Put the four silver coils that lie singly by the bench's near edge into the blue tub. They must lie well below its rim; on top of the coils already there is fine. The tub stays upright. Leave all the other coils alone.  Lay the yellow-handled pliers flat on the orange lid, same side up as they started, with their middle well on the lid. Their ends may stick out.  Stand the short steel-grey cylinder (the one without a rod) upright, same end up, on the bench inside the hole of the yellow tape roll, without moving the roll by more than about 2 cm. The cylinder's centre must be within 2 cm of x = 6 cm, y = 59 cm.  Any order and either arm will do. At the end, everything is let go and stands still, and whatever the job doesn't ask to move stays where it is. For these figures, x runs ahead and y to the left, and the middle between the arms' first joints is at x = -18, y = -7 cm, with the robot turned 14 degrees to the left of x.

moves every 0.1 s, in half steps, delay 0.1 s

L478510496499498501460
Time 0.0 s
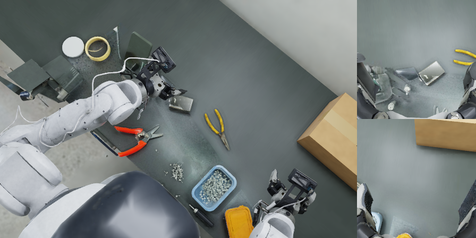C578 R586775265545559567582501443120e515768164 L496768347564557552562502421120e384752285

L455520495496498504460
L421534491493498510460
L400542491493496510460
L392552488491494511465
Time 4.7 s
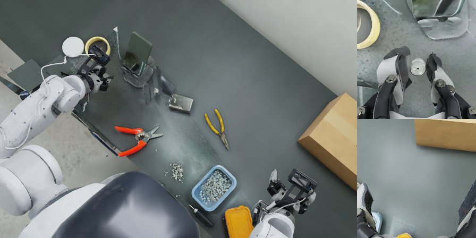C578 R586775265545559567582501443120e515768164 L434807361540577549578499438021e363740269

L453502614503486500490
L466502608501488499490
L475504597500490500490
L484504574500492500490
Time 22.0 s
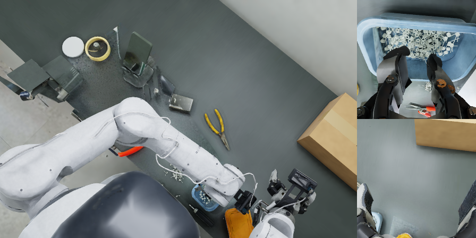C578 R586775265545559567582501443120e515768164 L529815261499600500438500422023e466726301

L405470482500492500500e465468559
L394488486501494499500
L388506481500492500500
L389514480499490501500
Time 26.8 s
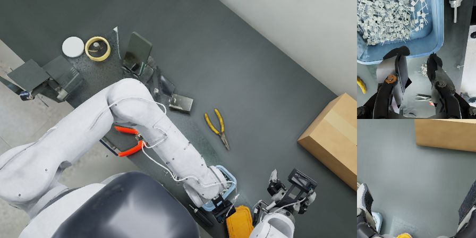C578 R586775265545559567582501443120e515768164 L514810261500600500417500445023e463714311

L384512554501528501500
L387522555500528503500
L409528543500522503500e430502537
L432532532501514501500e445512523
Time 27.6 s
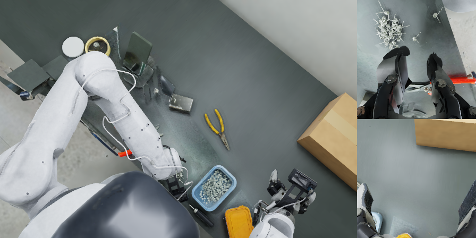C578 R586775265545559567582501443120e515768164 L486816275499600500405500468023e444711325

L501516499
L503532497
L499542496
L497544497
L499534499
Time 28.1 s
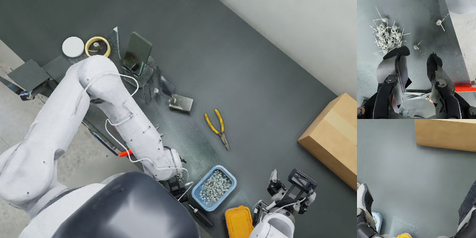C578 R586775265545559567582501443120e515768164 L487822275500600500405500468023e444714324

L499524499
L500512497
L499504499
L499502499500500500476
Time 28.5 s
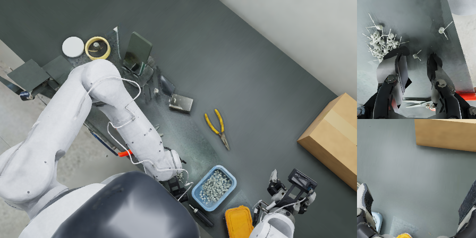C578 R586775265545559567582501443120e515768164 L486826275499600500405500468023e445716323

L499502499500500500476
L499500499500500500488
hold
hold
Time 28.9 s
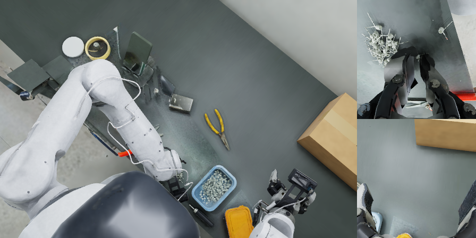C578 R586775265545559567582501443120e515768164 L486826275499600500405499468004e445716323

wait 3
L512476495
L523450492500498500496
L554424485500496497496
L576412479500494497496
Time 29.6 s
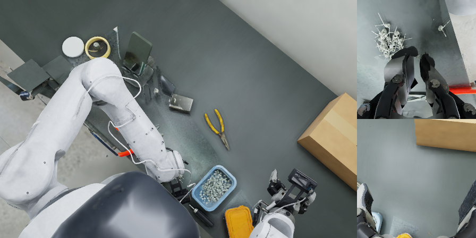C578 R586775265545559567582501443120e515768164 L489820273498600500406499466004e447714323

L603440468499494496496
L620472466500494497496e569514451
L623492463e575526437
L624498457499494499496
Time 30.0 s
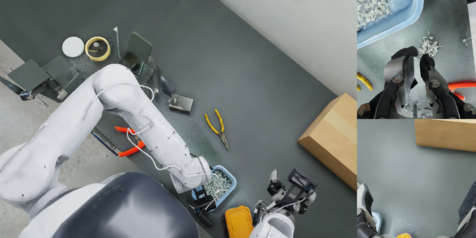C578 R586775265545559567582501443120e515768164 L509810267499600500407499463004e458713316

L596518469499492499496
L570538479500494500496
L533556492
L510560496
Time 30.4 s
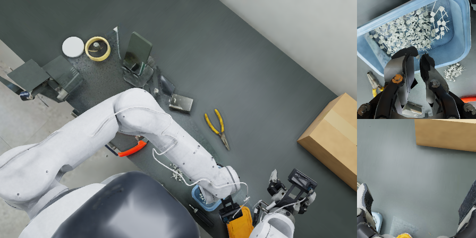C578 R586775265545559567582501443120e515768164 L527815261500600500408500460004e469718304

L497538503
L499512501
hold
hold
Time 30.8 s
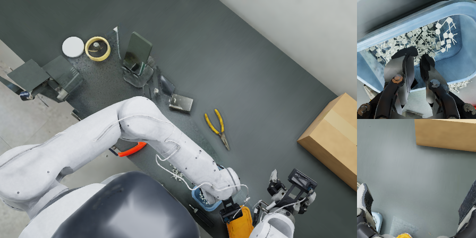C578 R586775265545559567582501443120e515768164 L527821261499600500409500460004e470721300

hold
hold
L501498499500500500520
L500498500500500500520
L497470500500500500515
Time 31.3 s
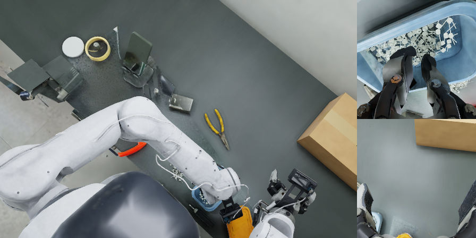C578 R586775265545559567582501443120e515768164 L527821261499600500409499460014e470721301

L496442501
L456440508500516497500
L410454512500530497500
L378478515500538500500
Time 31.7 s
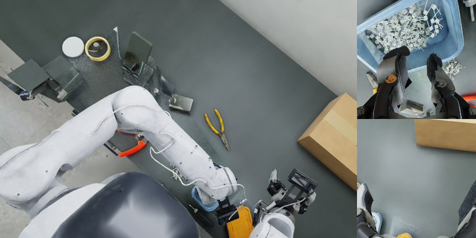C578 R586775265545559567582501443120e515768164 L521812261500600500406500467023e467716307

L372492514501540501500
L366512514500542503500e427502553
L369522511499542501500e423512546
L391532505498532504500
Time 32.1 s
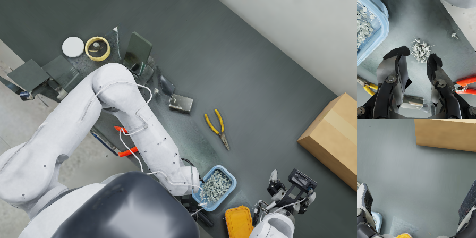C578 R586775265545559567582501443120e515768164 L497811264501600501400501496023e454713319

L418534502498524504500
L457522504499512501500
L480508502
hold
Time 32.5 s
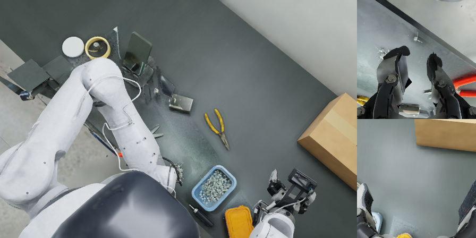C578 R586775265545559567582501443120e515768164 L483816265500600500401500511023e447715323

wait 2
L502516496501478501500
L506532492501456501500
L508540488500462500500
L506542489499472499500
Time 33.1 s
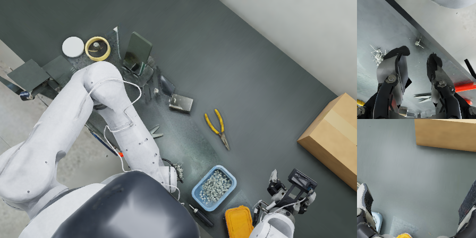C578 R586775265545559567582501443120e515768164 L484820265500600501400500492023e446719322

L503534492499486501500
L502524496
L503510497
L500504497
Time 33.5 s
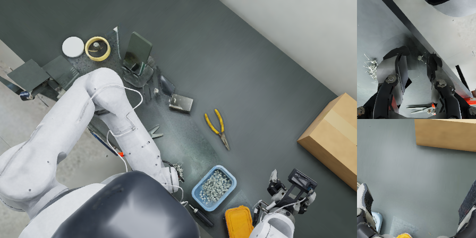C578 R586775265545559567582501443120e515768164 L484826264499600500401499483023e446723319

L499504499500500500476
L499504499500500500476
L497504497500500500488
L499502499500500500491
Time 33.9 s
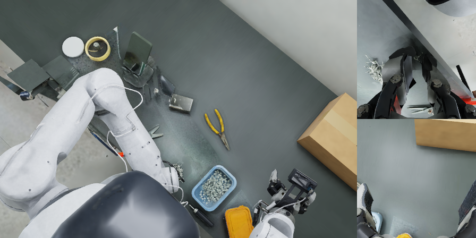C578 R586775265545559567582501443120e515768164 L485826264500600500401500483009e446723319

L499502499500500500491
L499502499500500500491
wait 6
L509478498500496500491
L519454497500492500491
L554426494500488497491
L575412493500484497491
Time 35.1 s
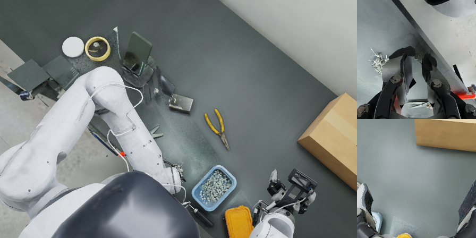C578 R586775265545559567582501443120e515768164 L486820263498600500402498479009e448722319

L607436489499484496491
L624468490502484496491
L628488489503484497491
L628494486500484497491
